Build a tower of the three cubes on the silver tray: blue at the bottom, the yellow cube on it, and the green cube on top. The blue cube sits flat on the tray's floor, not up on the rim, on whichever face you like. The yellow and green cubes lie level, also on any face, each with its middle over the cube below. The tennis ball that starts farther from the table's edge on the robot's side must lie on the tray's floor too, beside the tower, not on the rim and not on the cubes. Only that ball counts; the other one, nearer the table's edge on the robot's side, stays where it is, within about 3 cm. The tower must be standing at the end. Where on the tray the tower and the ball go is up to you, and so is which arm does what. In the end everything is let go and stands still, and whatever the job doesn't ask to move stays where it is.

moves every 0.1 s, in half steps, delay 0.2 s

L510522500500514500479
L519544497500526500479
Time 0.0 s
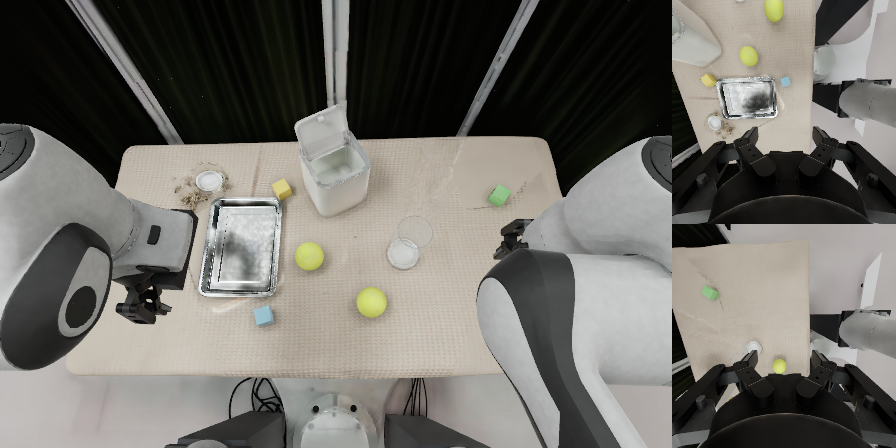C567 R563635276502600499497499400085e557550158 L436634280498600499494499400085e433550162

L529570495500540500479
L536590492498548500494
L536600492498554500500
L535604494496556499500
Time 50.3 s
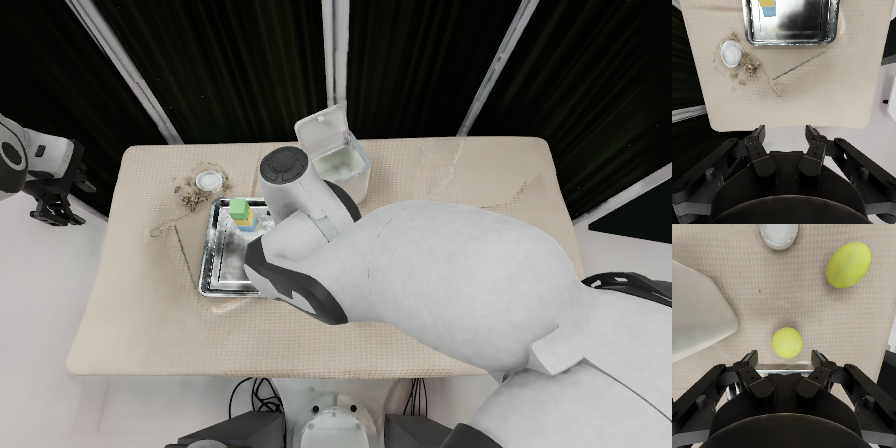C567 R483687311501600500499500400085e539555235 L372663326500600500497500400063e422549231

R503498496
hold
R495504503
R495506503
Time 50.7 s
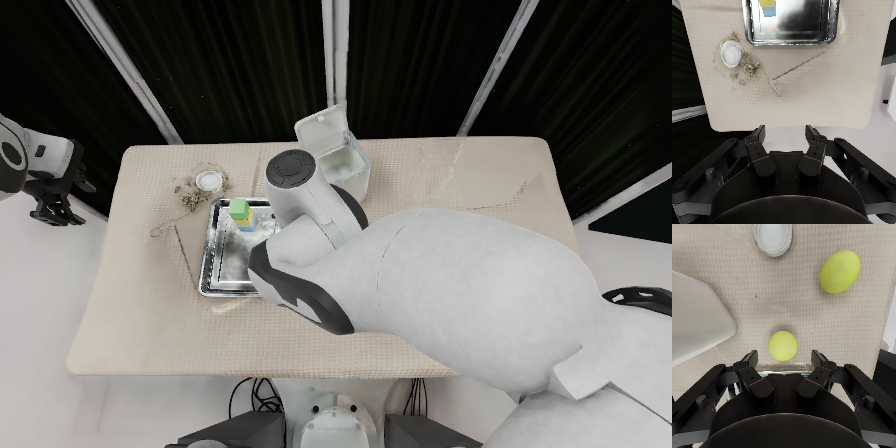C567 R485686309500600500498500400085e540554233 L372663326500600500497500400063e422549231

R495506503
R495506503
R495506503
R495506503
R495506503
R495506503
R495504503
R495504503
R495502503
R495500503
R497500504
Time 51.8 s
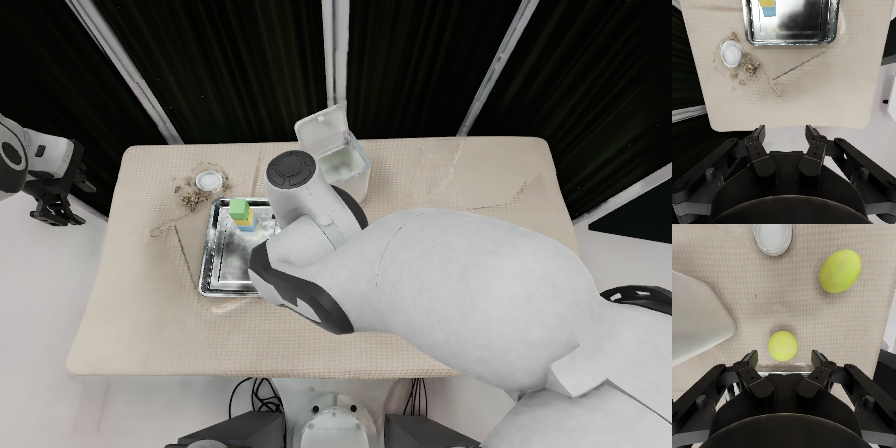C567 R484687310500600500498500400085e540554234 L372663326500600500497500400063e422549231

hold
hold
hold
hold
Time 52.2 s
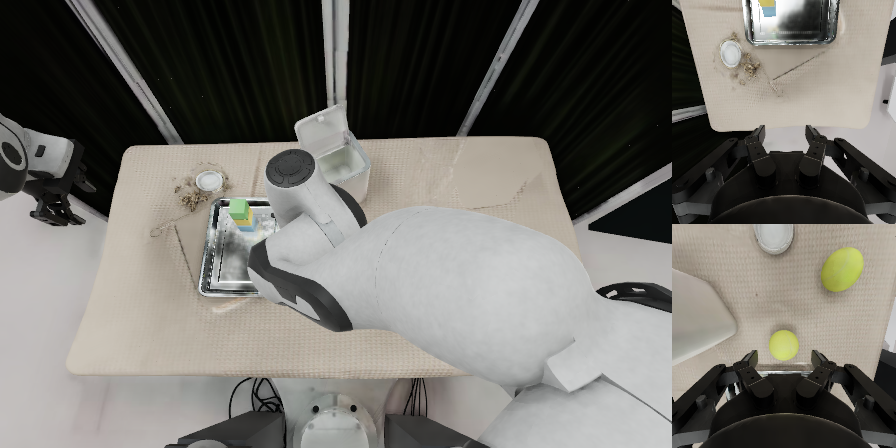C567 R484687310500600500498500400085e539555235 L372663326500600500497500400063e422549231

R496526499
R494554499
R489580502
R489596504
R495586507
R498570510
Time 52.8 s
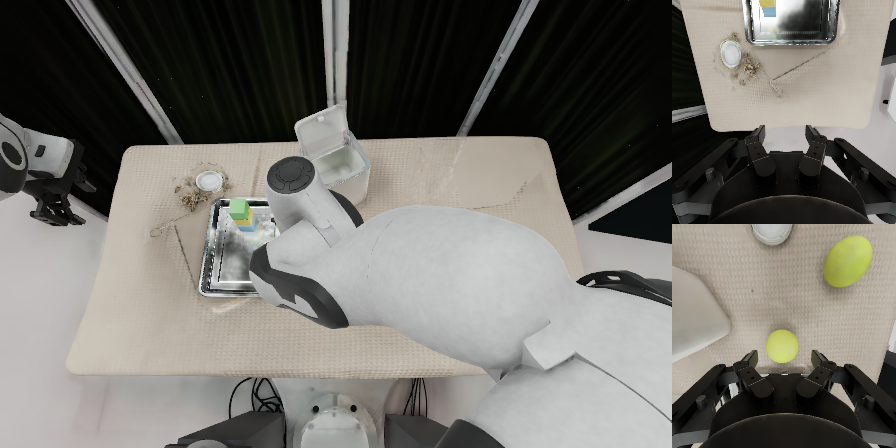C567 R483695309499600499499499400085e537557238 L372663326500600500497500400063e422549231

R500540512
R502518512505502497500
R502502512505502497500
R502494511507502497500
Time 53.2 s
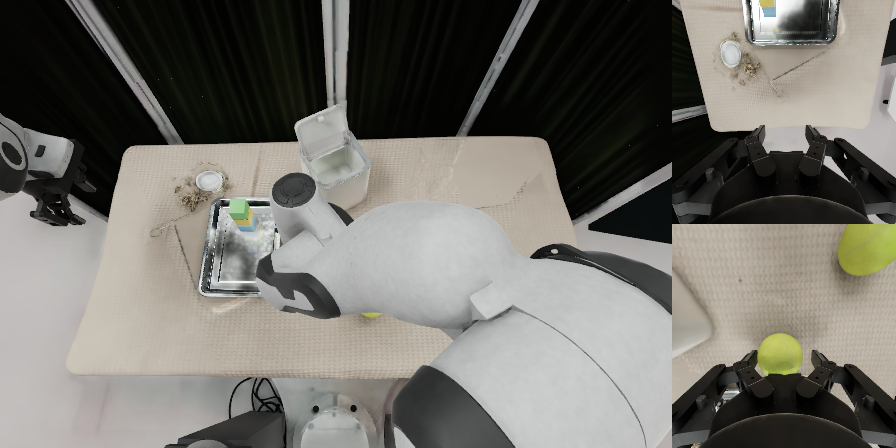C567 R482705309499600497499497400085e535562244 L372663326500600500497500400063e422549231

R505494509505502497500
R505496505505502497500
R507496505505502497460
R506496503505502497460
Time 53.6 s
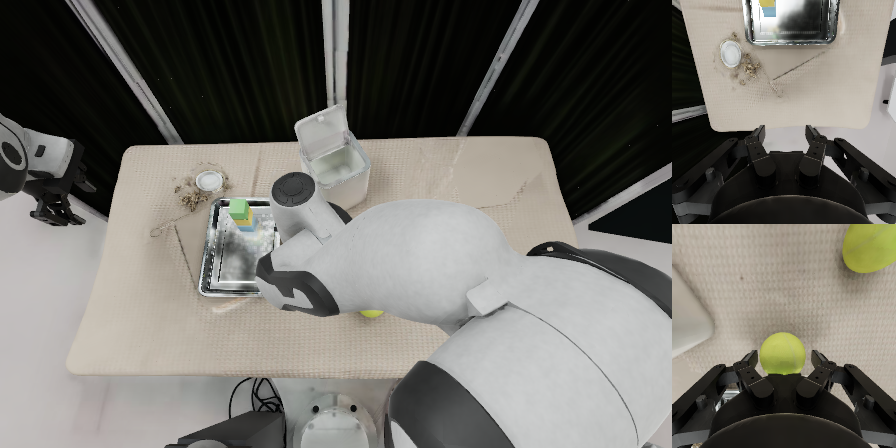C567 R482704310499600498499498400085e535563244 L372663326500600500497500400063e422549231

R504496503502502498460
R502496498502502498460
R502496498500500500460
R502494498500500500460
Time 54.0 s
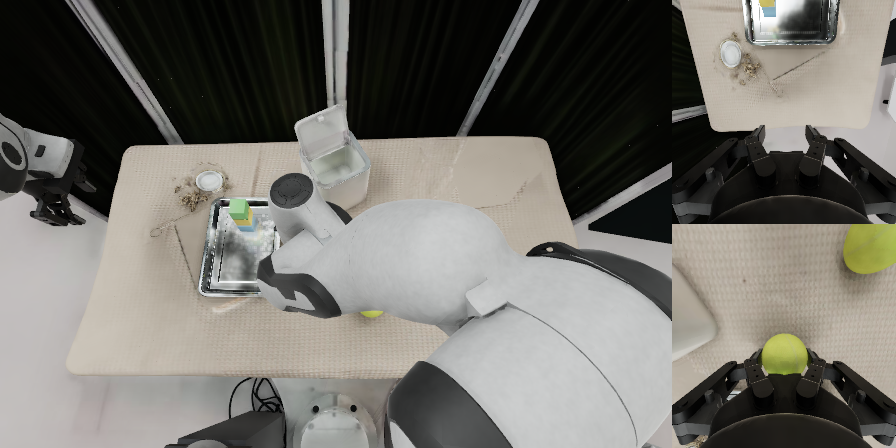C567 R482704311500600500498500400064e534563244 L372663326500600500497500400063e422549231

R502492498500500500460
R502492498
R500466498
R498442498500498500490
R473410494500492500490
R450386484498486500490
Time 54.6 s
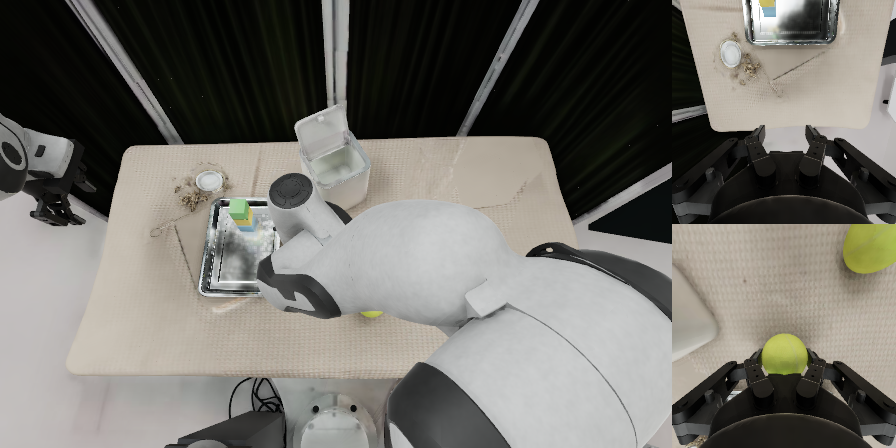C567 R482703311500600501498501400064e535562243 L372663326500600500497500400063e422549231

R427396476496482499490
R413414472496480499490
R411440472496480501490
R409468473494482501490
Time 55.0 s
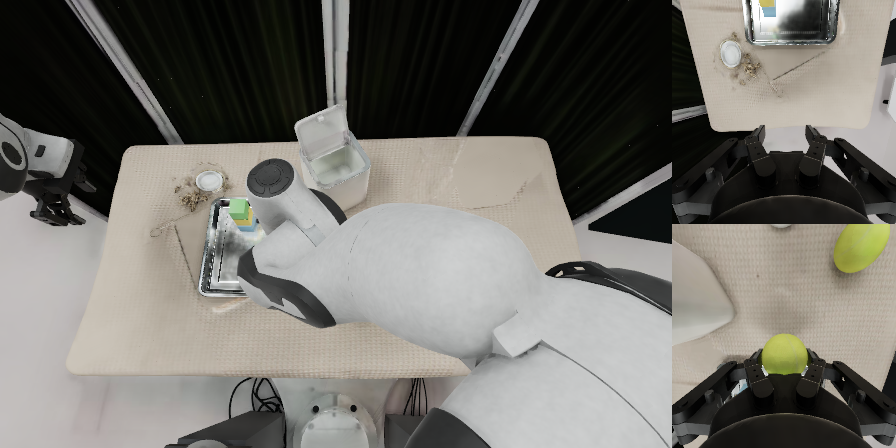C567 R473688310500600503504503400064e535558238 L372663326500600500497500400063e422549231

R408486477492482501490
R408498481492484499490
R405518487492484499490
R409534489494484499490
